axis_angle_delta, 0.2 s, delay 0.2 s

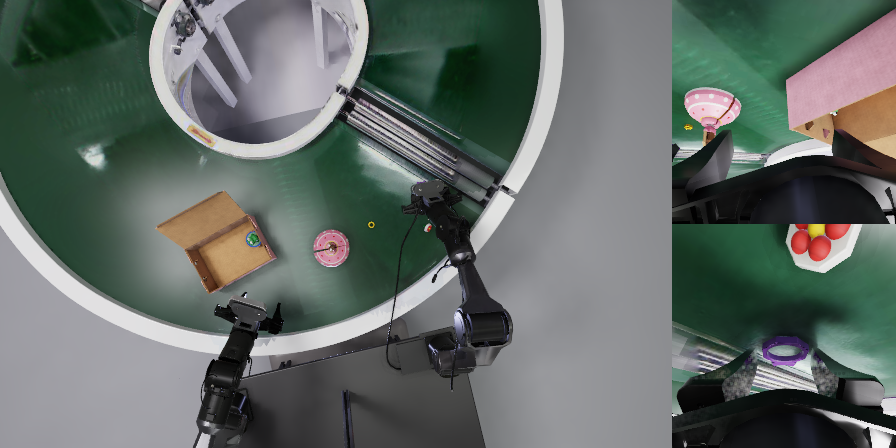R 452 -370 16, 54 -1 -84, 3 100 0, 54. L 280 128 156, 58 -29 -76, 50 87 4, 80. Camera 380 -85 1189, 4 -2 -100, -26 -97 1

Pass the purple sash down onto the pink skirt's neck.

right position: -0.1 0.0 0.0; rotation: 0.30 0.13 -0.95 0.6; gripper: 4.1
left position: 0.0 0.0 0.0; gripper: 8.0
